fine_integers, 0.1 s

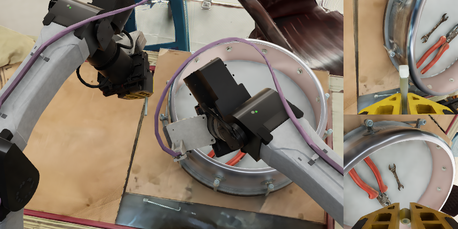R 337 -25 199, 47 18 -86, 75 44 50, 10. L 390 116 195, 6 -42 -90, 12 -90 43, 5. Camera -34 -10 888, 48 8 -87, 12 -99 -3
33702,-2518,19930,13897,23762,5746,966,39042,11581,19472,26952,1847,435,453

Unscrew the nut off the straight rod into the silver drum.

35115,-9241,18250,16735,22589,3583,340,43520,7580,19532,27468,-2119,4224,0
